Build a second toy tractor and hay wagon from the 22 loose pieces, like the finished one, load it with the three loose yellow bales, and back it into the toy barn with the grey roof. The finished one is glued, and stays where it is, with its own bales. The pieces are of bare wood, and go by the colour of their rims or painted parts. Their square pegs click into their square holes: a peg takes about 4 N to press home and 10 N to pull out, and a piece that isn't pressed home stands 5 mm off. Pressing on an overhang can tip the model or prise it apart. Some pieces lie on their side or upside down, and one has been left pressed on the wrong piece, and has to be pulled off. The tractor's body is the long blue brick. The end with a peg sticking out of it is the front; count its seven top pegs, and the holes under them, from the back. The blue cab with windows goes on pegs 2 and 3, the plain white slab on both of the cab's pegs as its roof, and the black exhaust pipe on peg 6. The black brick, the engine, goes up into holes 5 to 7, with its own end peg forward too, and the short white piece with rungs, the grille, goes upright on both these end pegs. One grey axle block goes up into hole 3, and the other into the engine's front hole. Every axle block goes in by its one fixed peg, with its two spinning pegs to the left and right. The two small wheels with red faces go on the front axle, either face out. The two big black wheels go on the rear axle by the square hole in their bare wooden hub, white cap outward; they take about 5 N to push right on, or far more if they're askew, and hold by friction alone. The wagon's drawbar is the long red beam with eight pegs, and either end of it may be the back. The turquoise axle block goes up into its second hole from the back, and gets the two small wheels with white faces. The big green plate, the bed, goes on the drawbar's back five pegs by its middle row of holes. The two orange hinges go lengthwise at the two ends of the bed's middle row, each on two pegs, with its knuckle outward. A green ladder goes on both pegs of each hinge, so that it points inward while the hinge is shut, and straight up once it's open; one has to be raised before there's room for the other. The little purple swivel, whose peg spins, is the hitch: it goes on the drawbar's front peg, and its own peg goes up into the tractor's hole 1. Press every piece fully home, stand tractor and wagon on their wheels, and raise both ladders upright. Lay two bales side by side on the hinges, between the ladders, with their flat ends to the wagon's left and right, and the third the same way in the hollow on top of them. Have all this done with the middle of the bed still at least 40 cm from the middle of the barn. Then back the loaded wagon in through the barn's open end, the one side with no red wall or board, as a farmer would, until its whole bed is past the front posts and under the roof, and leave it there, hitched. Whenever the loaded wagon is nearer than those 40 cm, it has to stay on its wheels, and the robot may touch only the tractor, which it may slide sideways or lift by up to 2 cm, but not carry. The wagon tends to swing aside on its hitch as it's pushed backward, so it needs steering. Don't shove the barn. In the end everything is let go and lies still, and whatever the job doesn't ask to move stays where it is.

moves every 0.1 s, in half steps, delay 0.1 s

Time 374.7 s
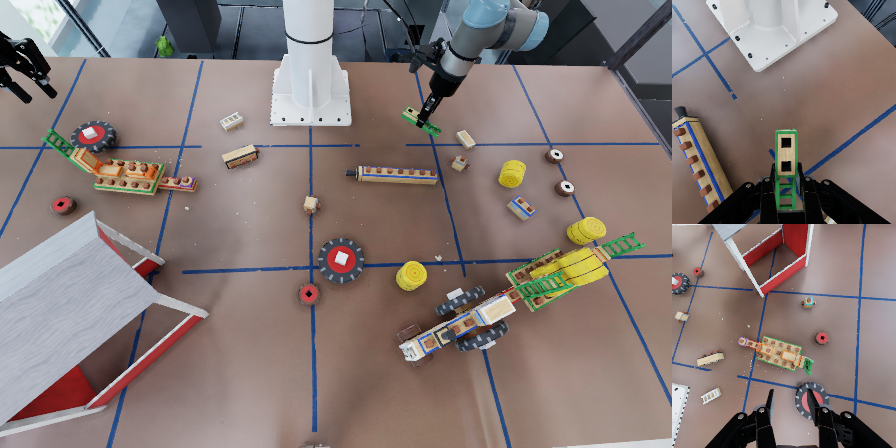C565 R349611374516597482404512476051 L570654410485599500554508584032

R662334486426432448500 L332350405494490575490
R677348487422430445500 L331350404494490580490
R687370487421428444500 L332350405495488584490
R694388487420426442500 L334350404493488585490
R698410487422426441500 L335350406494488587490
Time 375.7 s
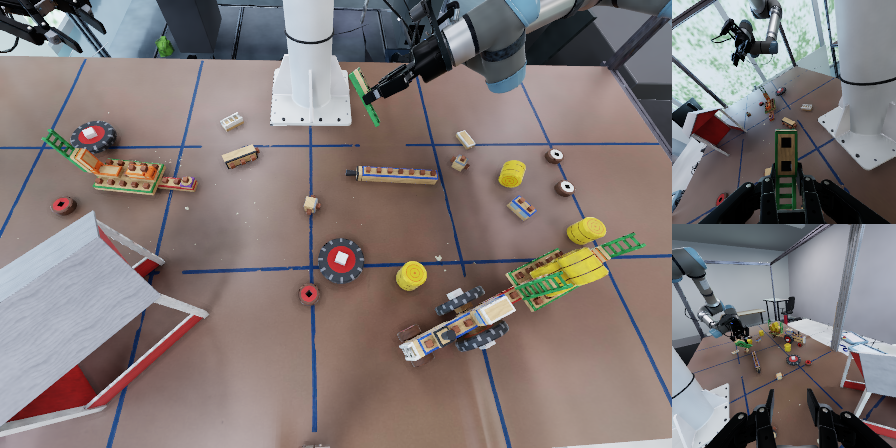C565 R405576369585538464459504409051 L519610382417555489519546587032

R728490489424430444500 L348358412496490564490
R733496489425430446500 L358366415496492557490
R734502488430434450500 L378384428498494544490
R733508486434438452500 L395400437498496534490
R719516486442448458500 L429430455498496523490
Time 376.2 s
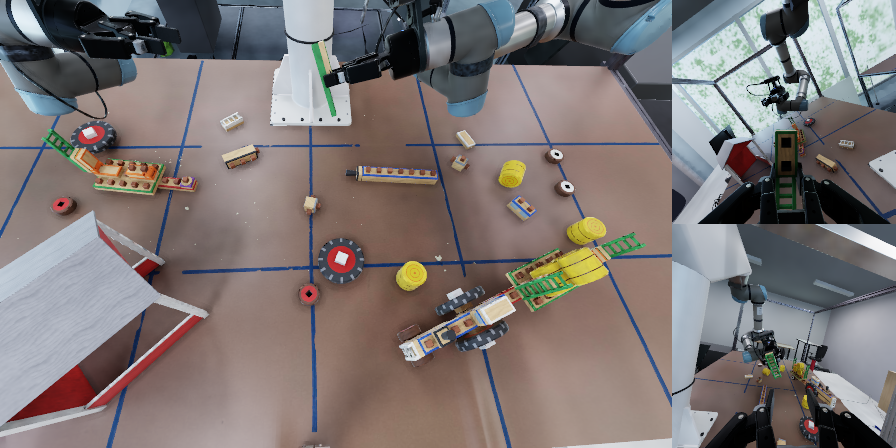C565 R439575367600501491492473404051 L496590369405525484499551586032

R704522488448456464500 L454456470500498514490
R675520495462468474500 L475476483500498507490
R651516503474476481500 L489488490
R608510505485486488500 L494494494
R570506505492492495500 L498496497
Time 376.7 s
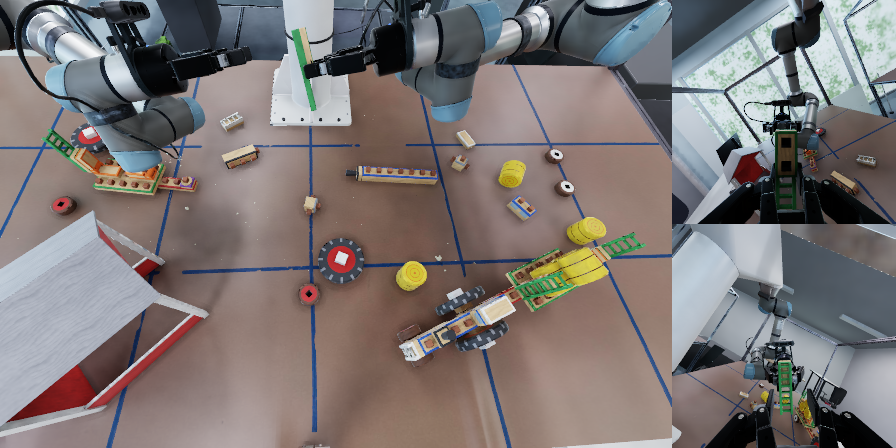C565 R466577365598485513505452412051 L489583365403517483494551586032

R538504504
R518502503
R510504501
R506504501
R503504501
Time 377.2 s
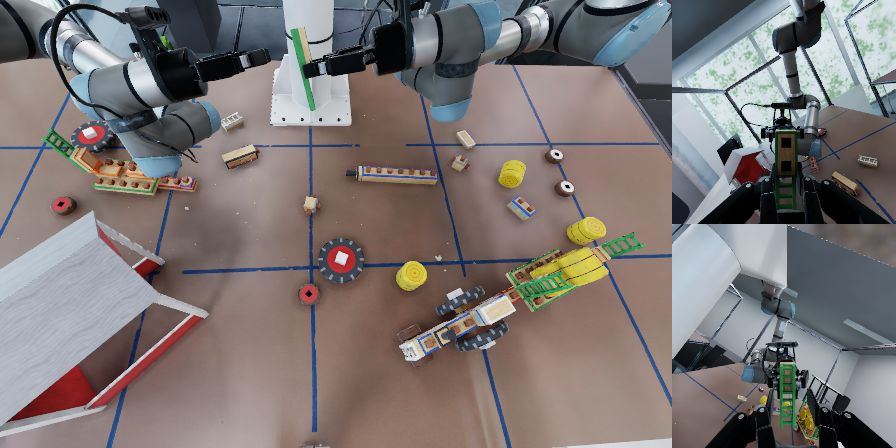C565 R474577366597483517506449414051 L489583365403517482493551586032

hold
hold
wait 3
R522498505501500497492
R546494509501498497492
R567492512501498497492
